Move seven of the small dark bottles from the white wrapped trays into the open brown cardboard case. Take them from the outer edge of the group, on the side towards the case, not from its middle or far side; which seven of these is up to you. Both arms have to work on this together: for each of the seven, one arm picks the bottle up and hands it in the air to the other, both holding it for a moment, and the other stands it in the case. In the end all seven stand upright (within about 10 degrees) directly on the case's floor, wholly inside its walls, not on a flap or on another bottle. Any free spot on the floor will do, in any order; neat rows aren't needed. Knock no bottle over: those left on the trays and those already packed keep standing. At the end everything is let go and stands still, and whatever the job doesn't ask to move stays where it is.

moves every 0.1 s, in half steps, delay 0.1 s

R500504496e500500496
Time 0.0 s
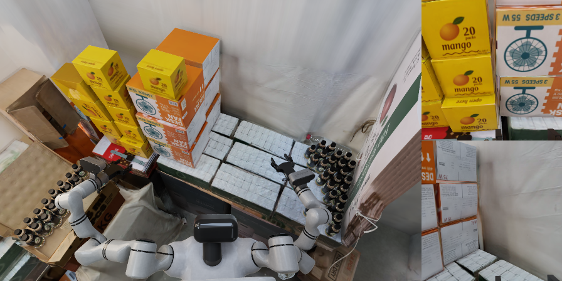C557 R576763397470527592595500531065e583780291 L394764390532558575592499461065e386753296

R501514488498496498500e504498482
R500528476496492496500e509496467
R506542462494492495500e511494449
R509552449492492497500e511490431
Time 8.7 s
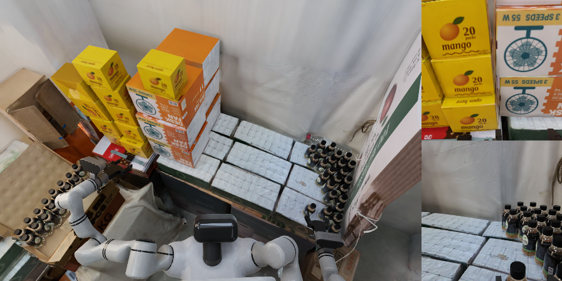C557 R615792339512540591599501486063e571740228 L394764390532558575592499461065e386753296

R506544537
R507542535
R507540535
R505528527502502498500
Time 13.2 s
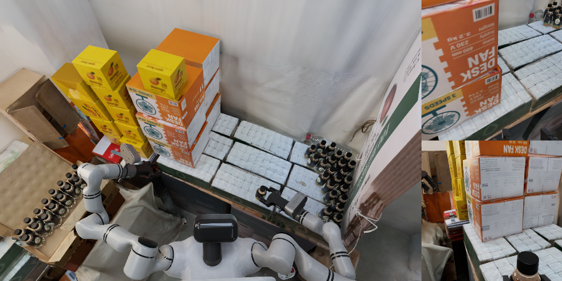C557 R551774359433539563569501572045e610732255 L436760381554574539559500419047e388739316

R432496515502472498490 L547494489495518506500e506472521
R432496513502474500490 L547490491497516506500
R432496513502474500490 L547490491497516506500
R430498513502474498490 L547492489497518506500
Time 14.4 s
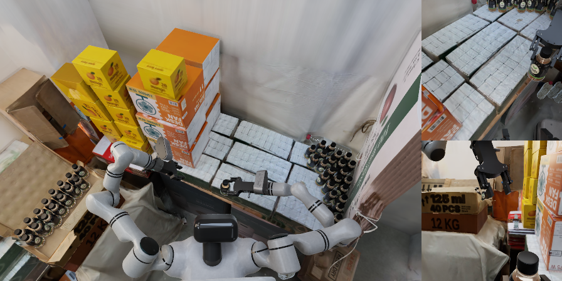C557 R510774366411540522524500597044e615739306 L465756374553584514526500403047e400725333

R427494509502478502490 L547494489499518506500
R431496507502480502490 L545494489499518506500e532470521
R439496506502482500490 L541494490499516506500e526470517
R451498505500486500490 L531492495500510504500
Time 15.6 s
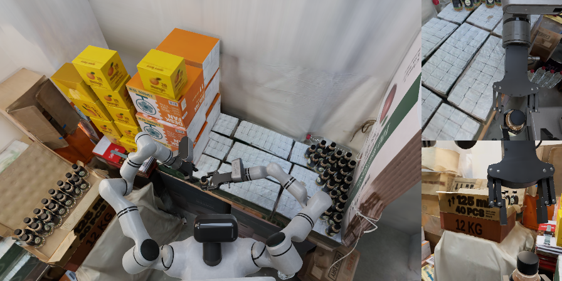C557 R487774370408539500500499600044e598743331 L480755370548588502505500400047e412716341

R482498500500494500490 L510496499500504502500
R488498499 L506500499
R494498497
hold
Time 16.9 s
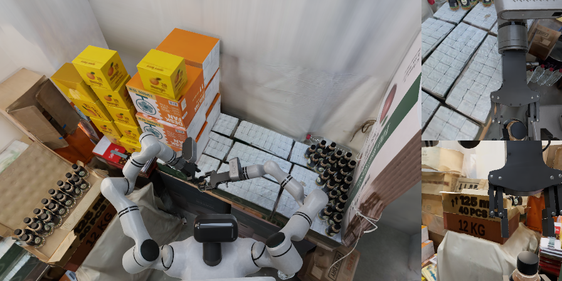C557 R485774370408539497497499600044e596743333 L483757370547588501502500400047e414716342

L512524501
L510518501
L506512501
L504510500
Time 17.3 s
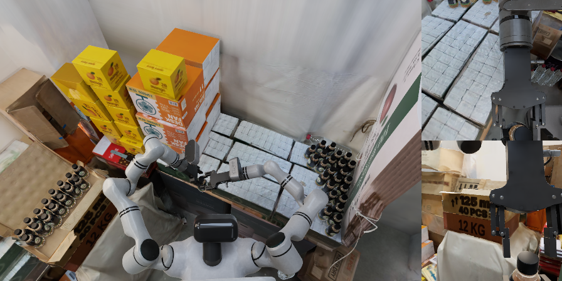C557 R485774370408539497497499600044e596743333 L485762370547588501502500400047e414719342

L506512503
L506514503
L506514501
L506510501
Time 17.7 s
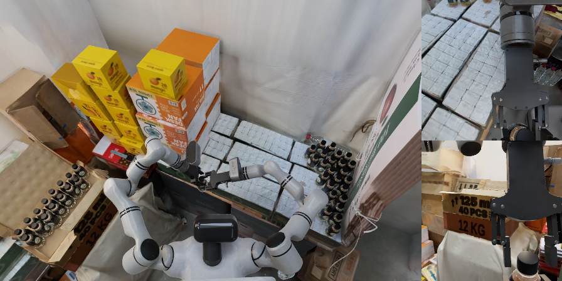C557 R485774370408539497497499600044e596743333 L486765370547588501503500400047e414721342

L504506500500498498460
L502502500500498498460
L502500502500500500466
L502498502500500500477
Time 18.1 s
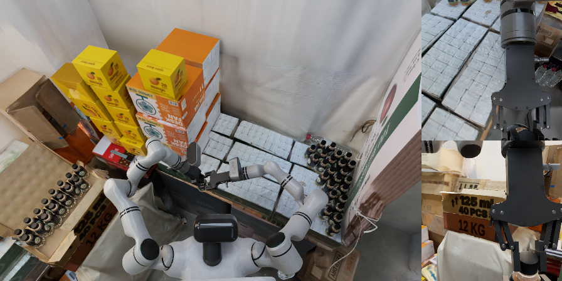C557 R485774370408539497497499600044e596743333 L486766370547588501503500400024e414722342

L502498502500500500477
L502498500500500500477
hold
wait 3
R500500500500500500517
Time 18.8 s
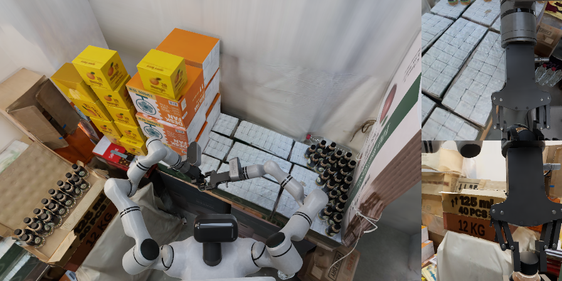C557 R485773370408539497497499600044e596743333 L486766370547589501503500400024e414722342

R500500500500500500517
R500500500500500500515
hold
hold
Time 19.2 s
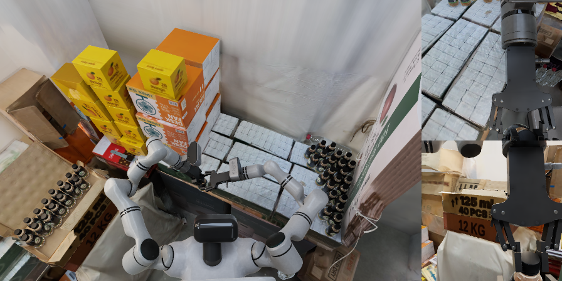C557 R484773370408539497497499600060e596743333 L487766371547588501503500400024e414722342

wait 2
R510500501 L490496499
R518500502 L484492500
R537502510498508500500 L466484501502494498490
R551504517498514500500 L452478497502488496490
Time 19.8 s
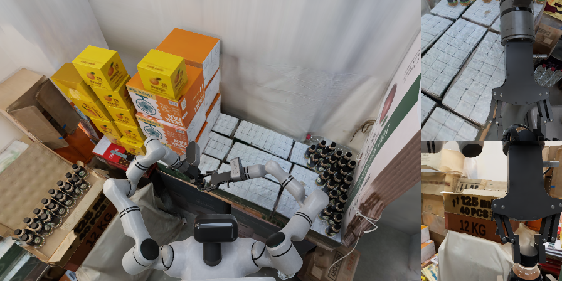C557 R487773370408539497497500600060e597743332 L485764370547588501503500400024e412721341

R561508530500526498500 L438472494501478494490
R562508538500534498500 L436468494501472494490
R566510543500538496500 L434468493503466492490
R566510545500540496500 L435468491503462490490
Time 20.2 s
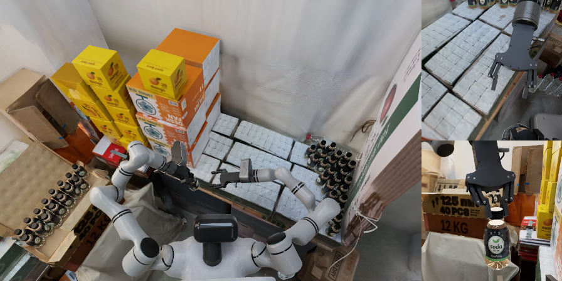C557 R498774375409539514515501599060e605742323 L474758369551586510519500402024e402721334

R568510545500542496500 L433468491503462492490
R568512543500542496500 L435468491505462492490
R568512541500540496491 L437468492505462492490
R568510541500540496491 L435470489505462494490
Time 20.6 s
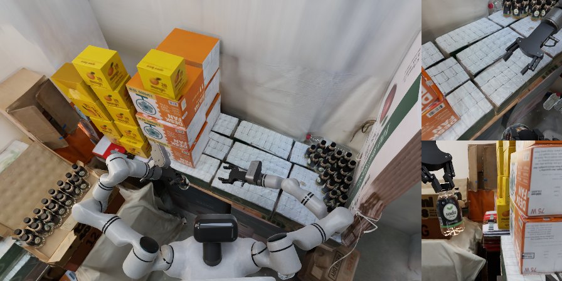C557 R510776384417541539543501590059e613736313 L462751366552582526545500411024e390720322

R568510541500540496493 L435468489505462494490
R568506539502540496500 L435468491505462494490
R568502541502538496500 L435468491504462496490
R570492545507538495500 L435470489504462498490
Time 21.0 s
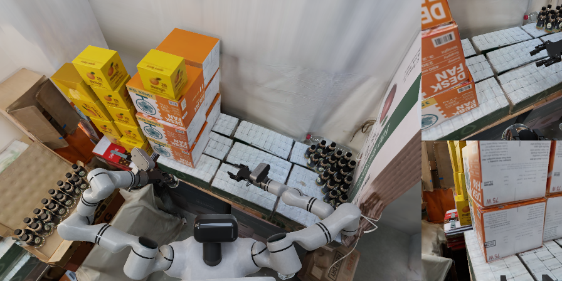C557 R523780391432543560567503574051e615721312 L449743364547578542568499426024e382718309

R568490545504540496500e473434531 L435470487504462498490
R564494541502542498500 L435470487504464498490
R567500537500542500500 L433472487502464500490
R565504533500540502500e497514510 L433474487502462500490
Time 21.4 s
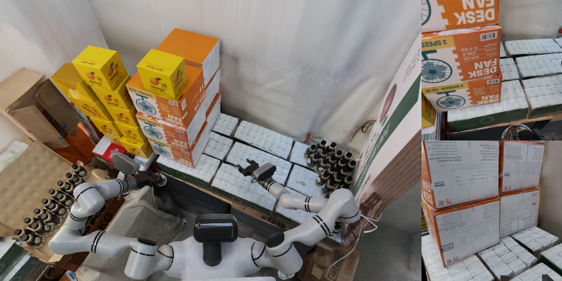C557 R537780399453544577585500552051e610708318 L436736362535575556585499447024e379715299

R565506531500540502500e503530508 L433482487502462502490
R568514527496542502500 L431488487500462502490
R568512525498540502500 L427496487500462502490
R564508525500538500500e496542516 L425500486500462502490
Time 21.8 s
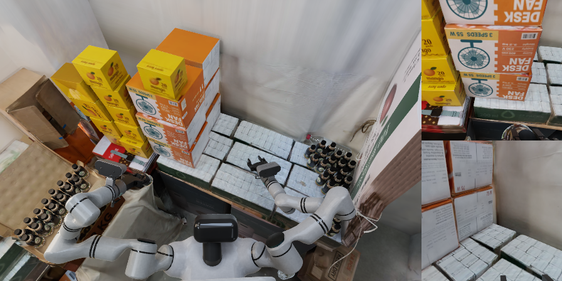C557 R551781406477544587597500525051e609712321 L423732359519575564596499472024e379712292

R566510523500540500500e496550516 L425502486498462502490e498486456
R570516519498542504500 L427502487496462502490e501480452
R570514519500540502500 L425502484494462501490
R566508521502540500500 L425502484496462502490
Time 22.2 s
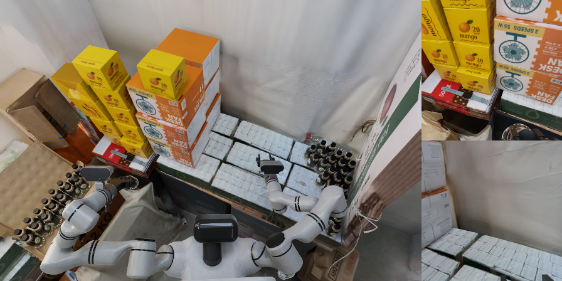C557 R565783410503544590600500497051e607720326 L408732356502576565600499499024e378710285

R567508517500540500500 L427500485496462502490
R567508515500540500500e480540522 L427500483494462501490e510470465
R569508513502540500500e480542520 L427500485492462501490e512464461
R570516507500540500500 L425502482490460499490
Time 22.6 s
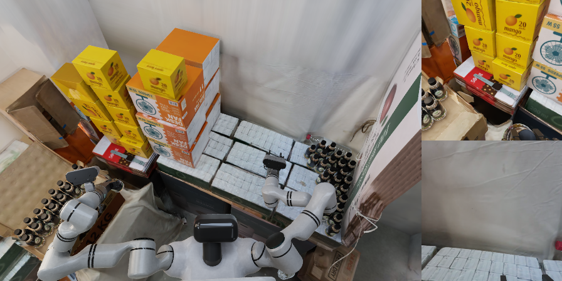C557 R579784414528543586595500469051e602726331 L394732353485578561597499525024e380706280

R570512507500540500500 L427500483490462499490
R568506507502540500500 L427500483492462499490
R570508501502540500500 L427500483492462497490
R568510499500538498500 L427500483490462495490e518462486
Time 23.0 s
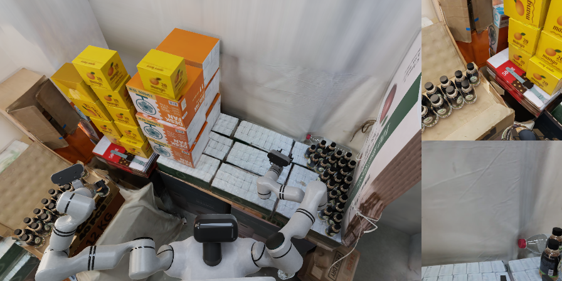C557 R595786416552542575582500443051e597732336 L380733350472582550586499551024e382700277

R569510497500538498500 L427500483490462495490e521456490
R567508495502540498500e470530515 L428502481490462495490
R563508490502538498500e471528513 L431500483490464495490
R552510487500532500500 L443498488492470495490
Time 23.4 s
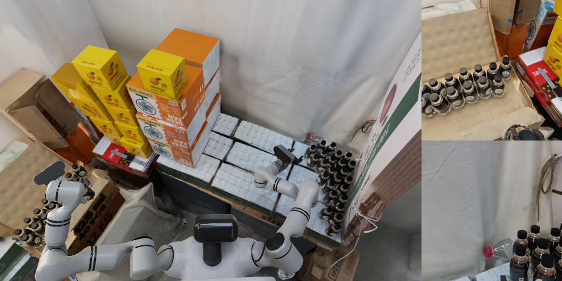C557 R609787415571540558563500422051e591736339 L365733346465587536569499572024e385693276

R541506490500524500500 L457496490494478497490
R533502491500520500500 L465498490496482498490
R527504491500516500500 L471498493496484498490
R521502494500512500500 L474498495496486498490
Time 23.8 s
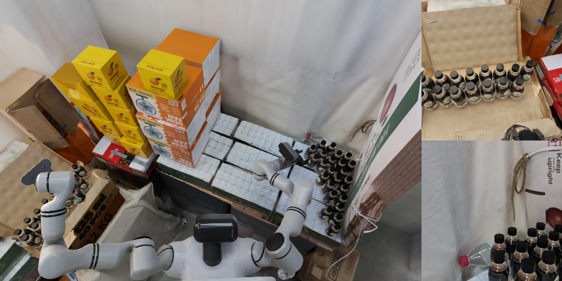C557 R618788413580540544548500413051e587738341 L357733344463589526557499582024e388687278

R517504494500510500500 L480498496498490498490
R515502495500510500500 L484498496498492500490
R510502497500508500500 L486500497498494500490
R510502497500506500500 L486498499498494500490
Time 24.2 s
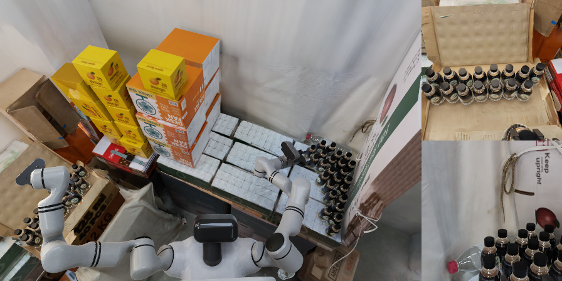C557 R622789412583540538542500409051e585739342 L353733343463590523551499586024e391684280

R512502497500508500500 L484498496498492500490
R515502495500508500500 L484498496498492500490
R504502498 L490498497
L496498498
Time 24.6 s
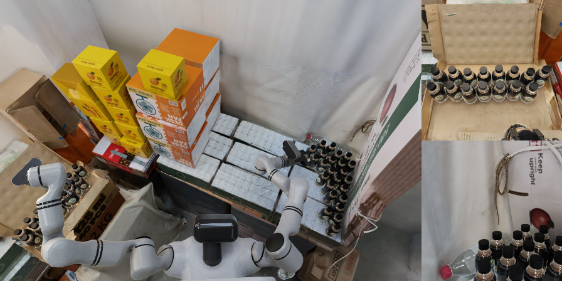C557 R624789411585539535538500407051e583740343 L351733343463591520546499589024e393681281

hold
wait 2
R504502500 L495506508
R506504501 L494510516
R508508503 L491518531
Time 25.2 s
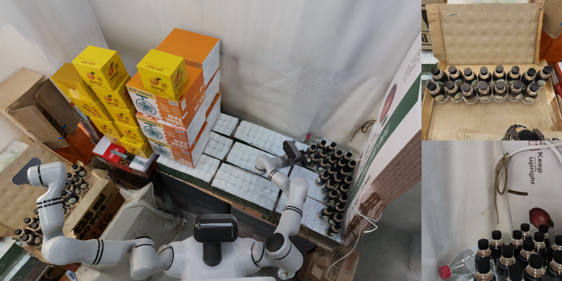C557 R624789411585540534537500407051e583740343 L350734344463591520546500589024e395679282

R512512503 L487526545500502498490
R514514505 L485528553
R516514506 L483530553
R516514506 L483536551500498500490
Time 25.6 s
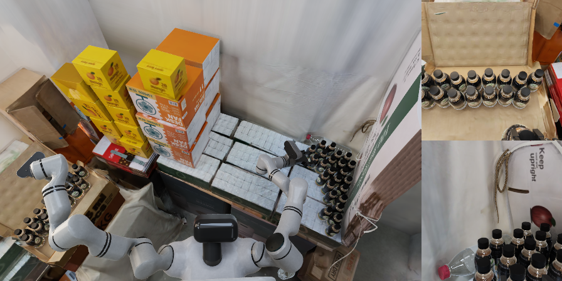C557 R626792412585540534537500407051e583741343 L348739354465591521548498588024e402673291

R516514504 L481538550
R514514503 L481542544498498498490
R514514505 L482546538
R514514505 L481556524
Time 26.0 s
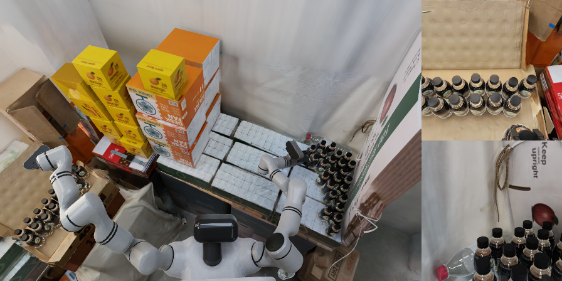C557 R629794414585540534537500407051e582742343 L345746364466591522547497588024e405674304

R516514506 L482562514
R516514506 L485564507
R514514503 L487566505
R514514503 L492564501
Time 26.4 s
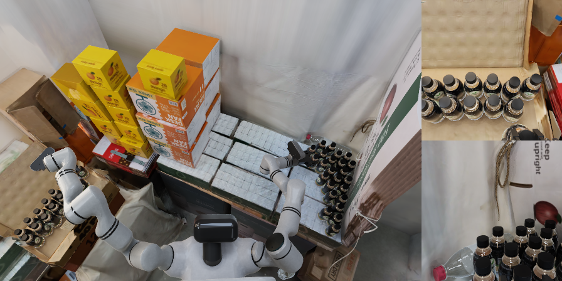C557 R632797415585540534537500407051e581743343 L342758367466592521547497588024e404678310

R514512503 L496556498
R510510503 L498540500
R506508503 L498532502
R506506503 L498530502
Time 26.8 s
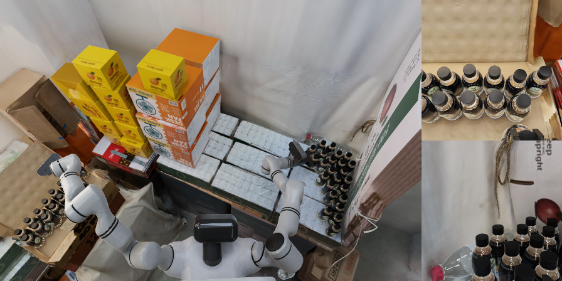C557 R634799416585540534537500407051e580745343 L342768367466592521547498588024e403680311

R506504503 L500528498
R504504502 L498520500
R504504502 L498516500
L498512500
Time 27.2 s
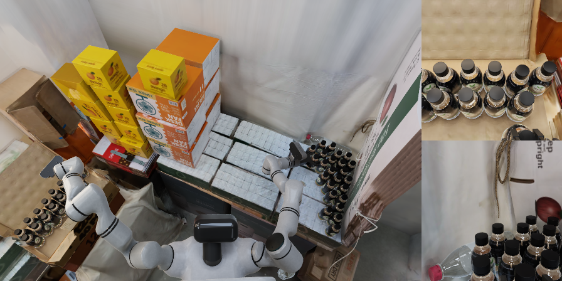C557 R635800416585540534537500407051e579745343 L342773367466592521547498588024e402681312

R504500502 L500512500
R504500502 L500514502
R504502502 L500516500
L498510500
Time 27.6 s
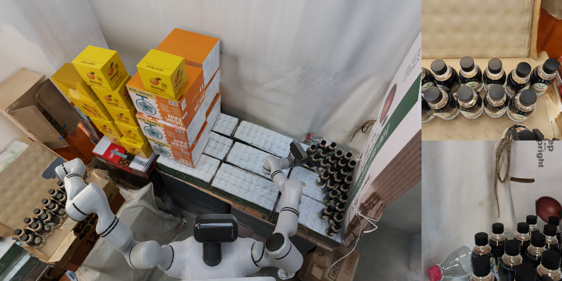C557 R636801416585540534537500407051e579746343 L342776367466592521547498588024e402681313

R500500502500500498460 L498504500
R500498502500500498460
R498500502500500498462
R500500500500500500467
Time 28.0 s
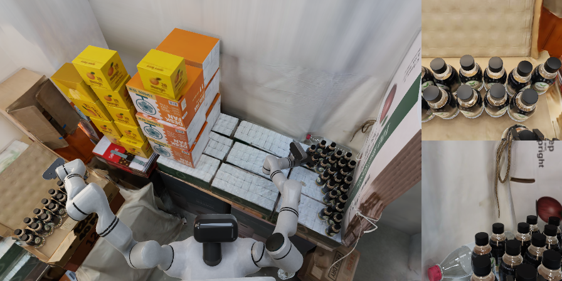C557 R636801416586539534537500407034e578746343 L342777367466592521547498588024e402682313

R500500500500500500467
R502500498500500500467
hold
hold
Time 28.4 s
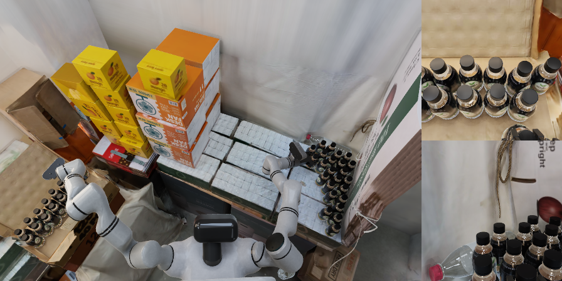C557 R635801417585539534537500407034e578746343 L342777367466592521547498588024e402682313

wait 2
L500506500
L500512500500502500490
L502512500
L500512500
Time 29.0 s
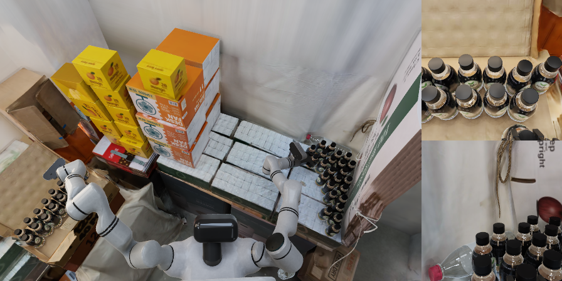C557 R635801417585539534537500407034e578746343 L342778367466592521548498588024e402682313

L500512500
L500512498
L500512500
L500500500
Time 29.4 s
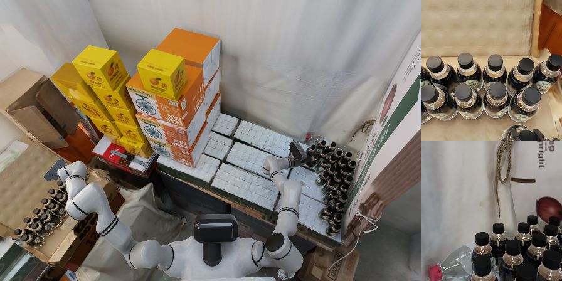C557 R635801416585539534537500407034e579746343 L341780368465591522548497588024e401683314

L500500500500500500490
hold
hold
L502500498500500500523
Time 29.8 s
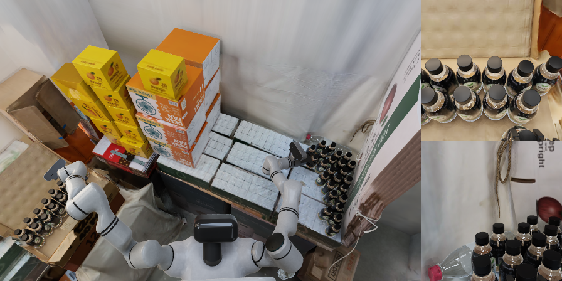C557 R635801416585539534537500407034e579746343 L341780368465591522548497588024e401683314

L502500498500500500523
L500500500500500500519
L498500500500500500505
hold
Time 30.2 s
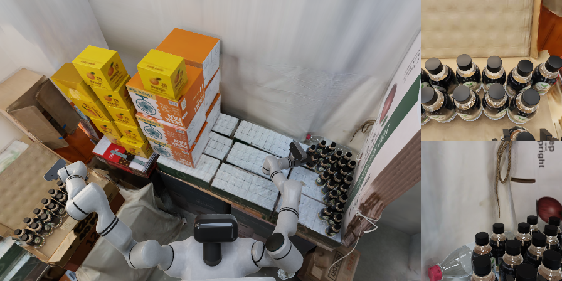C557 R635801416585539534537500407034e579746343 L341780368465591522548497588045e401683314

hold
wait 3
R500480500 L500484500
R498458500 L500468500
R500422502 L502444500
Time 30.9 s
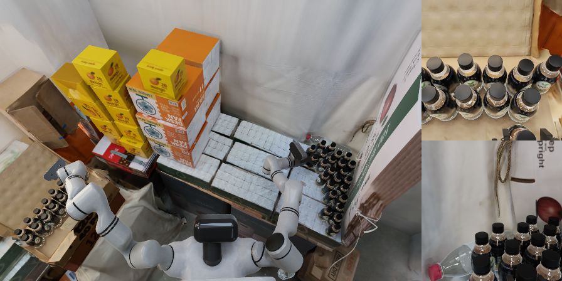C557 R635799416585540534537499407034e580744343 L341778368466591521548497588046e401682313

R500400502 L506430497
R492388501 L512422497
R482392498 L519424494
R480414500 L517440494
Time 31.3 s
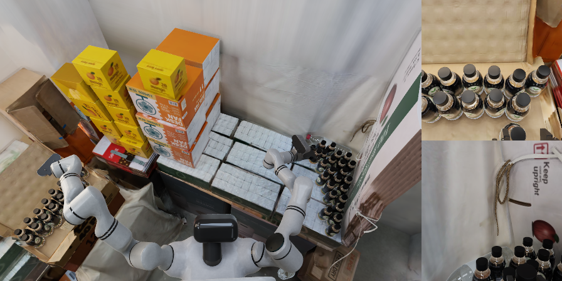C557 R633782415585540534537499407034e586735343 L343765366465591521548498588046e403678309

R484434500 L512452497
R490466501e500494500 L506474499
R495484506e500504500 L502490500
hold
